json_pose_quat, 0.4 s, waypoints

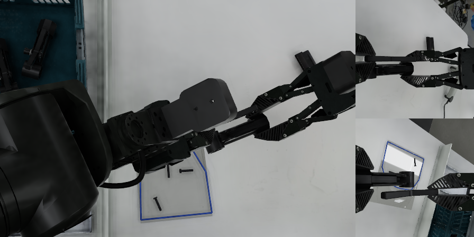R 484 -132 144, -21 57 -79, 94 33 0, 30. L 468 -22 182, 26 -69 -68, -94 -33 -3, 9. Camera 295 193 846, 26 -25 -93, -6 -97 24
{"right": {"position": [0.484, -0.132, 0.144], "rotation": [0.264, -0.548, -0.772, -0.184], "gripper": 0.030}, "left": {"position": [0.468, -0.022, 0.182], "rotation": [0.221, 0.742, -0.535, 0.337], "gripper": 0.009}}

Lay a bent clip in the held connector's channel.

{"right": {"position": [0.484, -0.133, 0.143], "rotation": [0.264, -0.547, -0.773, -0.184], "gripper": 0.000}, "left": {"position": [0.461, -0.023, 0.178], "rotation": [0.223, 0.743, -0.535, 0.336], "gripper": 0.000}}
